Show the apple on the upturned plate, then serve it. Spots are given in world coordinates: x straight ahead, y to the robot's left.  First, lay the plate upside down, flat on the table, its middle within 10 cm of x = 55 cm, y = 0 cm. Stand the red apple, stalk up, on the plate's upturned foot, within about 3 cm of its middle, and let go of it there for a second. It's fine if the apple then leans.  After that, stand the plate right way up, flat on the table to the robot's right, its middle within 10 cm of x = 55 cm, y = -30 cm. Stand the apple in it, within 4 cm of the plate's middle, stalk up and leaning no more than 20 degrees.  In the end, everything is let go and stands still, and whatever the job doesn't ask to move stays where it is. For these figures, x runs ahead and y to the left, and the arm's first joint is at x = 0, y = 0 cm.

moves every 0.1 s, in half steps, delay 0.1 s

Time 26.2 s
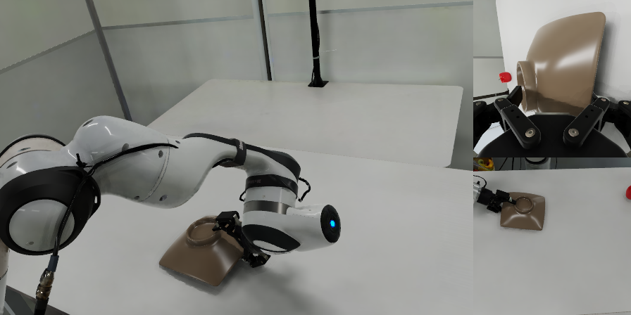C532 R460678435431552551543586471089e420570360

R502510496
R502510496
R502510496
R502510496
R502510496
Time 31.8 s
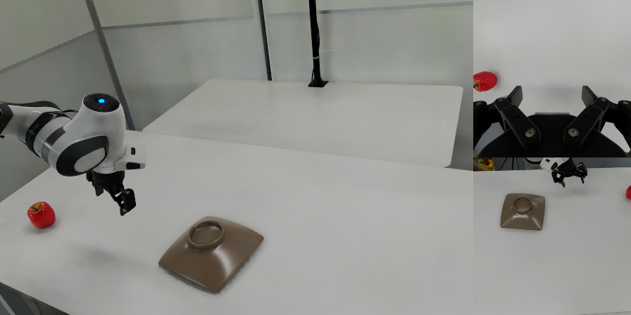C532 R387654459468592524574540445089e370547340

R427488526490500487500
R426488529490500487500
R416490535489500486500
R430494531491500489500
R425496534489500490500
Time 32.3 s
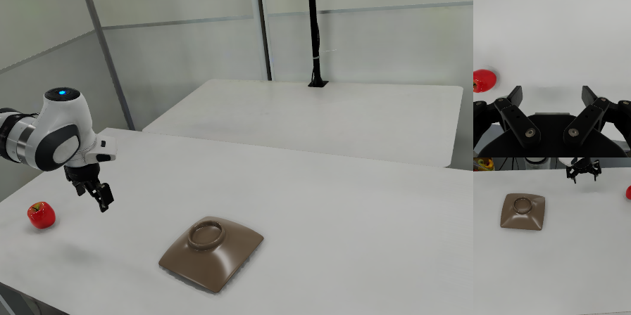C532 R373653462478596518577528443089e367548341

R424498537488500488500
R413498542485500488500
R428498535489500493500
R422498534486500492500
R422496534483500492500
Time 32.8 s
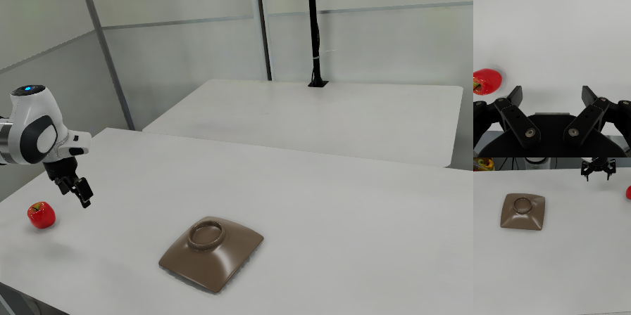C532 R360654468487598514579518442089e368549347

R412496536481500488500
R426494529484500493500
R425496530484500493500
R425496530484502493500
R412494533483502492500
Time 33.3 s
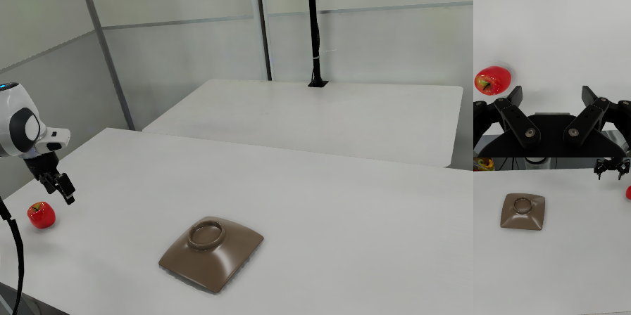C532 R348654473495600508580508441089e371551356

R427494526485500495500
R423496528487500498500
R423498531487502498500
R413498535487502498500
R430496527488500500500
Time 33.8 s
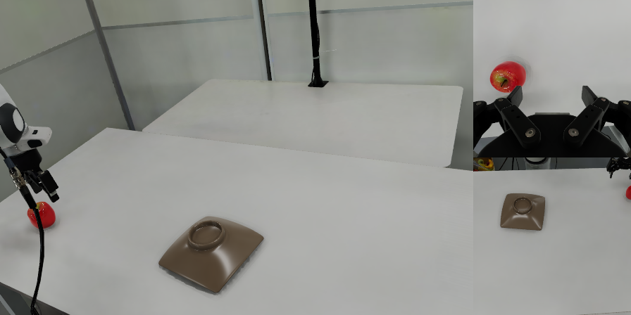C532 R334655479500600504580502441089e372555366

R428500528489500502500
R427504531491502501500
R421504532492502502500
R433504525492502502500
R444512520491500501500
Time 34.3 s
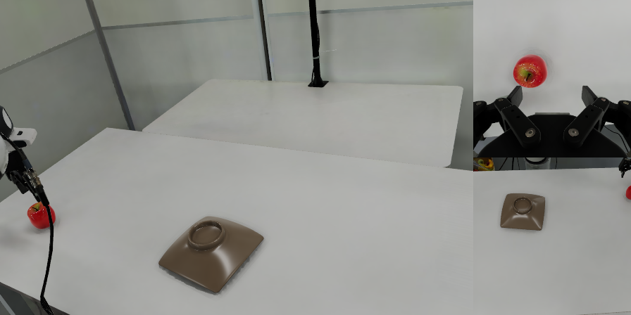C532 R320657484500600503581502441089e371561377

R461516517493502500500
R467518515493502500500
R473516514493502500500
R479510511493502500500
R482506509493502500500
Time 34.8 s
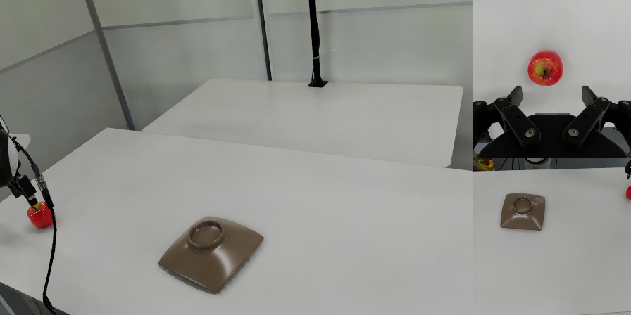C532 R312661487500600502581502441089e369566383

R485502507
R487500506
R489500505
R489500505
R494498501
